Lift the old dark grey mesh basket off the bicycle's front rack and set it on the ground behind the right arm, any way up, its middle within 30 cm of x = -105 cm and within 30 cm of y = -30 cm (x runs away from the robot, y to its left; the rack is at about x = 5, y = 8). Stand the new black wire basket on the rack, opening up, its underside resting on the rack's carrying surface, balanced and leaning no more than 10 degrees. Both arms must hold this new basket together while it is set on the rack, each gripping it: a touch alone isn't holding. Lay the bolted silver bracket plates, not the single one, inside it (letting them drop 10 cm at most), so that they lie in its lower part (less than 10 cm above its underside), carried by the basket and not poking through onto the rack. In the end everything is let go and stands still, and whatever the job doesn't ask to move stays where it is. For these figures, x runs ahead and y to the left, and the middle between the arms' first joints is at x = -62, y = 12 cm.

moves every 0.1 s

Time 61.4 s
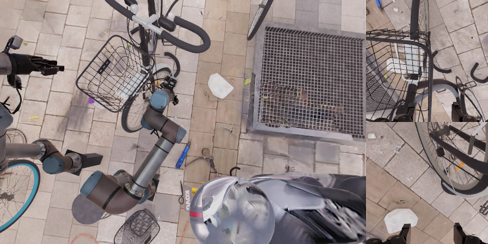C582 R485763332513591539443474578057 L364687338544582535419519556048

R524606539493504504500
R525645543491506505500
R518614531493504504500
R518653532491506505500
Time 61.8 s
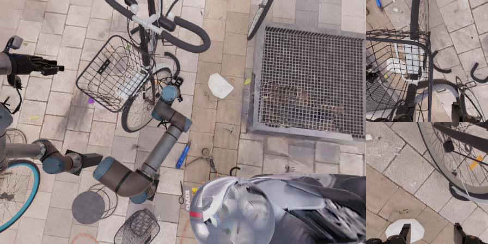C582 R491793342510594533447477582057 L364687338544582535419519556048

R512620522493504504500
R509659519491506505500
R505624512493505504500
R500661505490506505500
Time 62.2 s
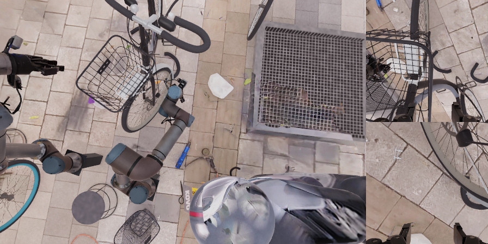C582 R494826347508596526452481586057 L364687338544582535419519556048

R498625501492505504500
R492658492490506505500
R492621491492504503500
R485650480491505504500
